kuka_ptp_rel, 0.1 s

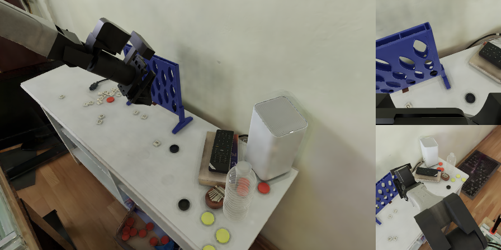R joints -14 116 73 -1 -4 5, 488 -106 178, 71 -10 -70, -26 -96 -12, 48. Camera 206 -599 585, 49 54 -69, 71 -70 -5

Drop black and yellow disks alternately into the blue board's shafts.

PTP_REL {A1 -1.23, A2 2.26, A3 2.76, A4 -3.09, A5 -0.17, A6 -0.26}
GRIP(48.1)
